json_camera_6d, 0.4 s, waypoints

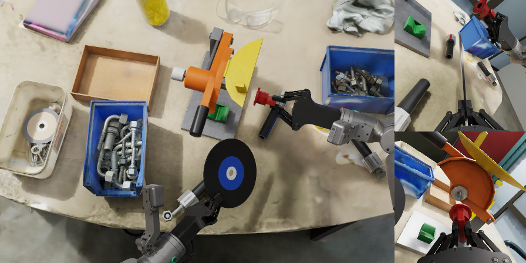R 168 -64 1001, -95 -29 11, 24 -91 -34, 10. L 45 144 1012, 65 -59 49, 60 -1 -80, 3. Camera 1100, 0 -34 -94
{"right": {"position": [0.168, -0.064, 1.001], "rotation": [-0.196, 0.301, -0.933, 0.241, -0.908, -0.343], "gripper": 0.010}, "left": {"position": [0.045, 0.144, 1.012], "rotation": [-0.473, -0.810, -0.346, 0.600, -0.009, -0.800], "gripper": 0.003}}

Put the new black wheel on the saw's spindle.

{"right": {"position": [0.169, -0.064, 1.001], "rotation": [-0.196, 0.301, -0.933, 0.241, -0.908, -0.343], "gripper": 0.000}, "left": {"position": [0.048, 0.058, 0.992], "rotation": [-0.175, -0.713, -0.679, 0.840, 0.252, -0.480], "gripper": 0.000}}
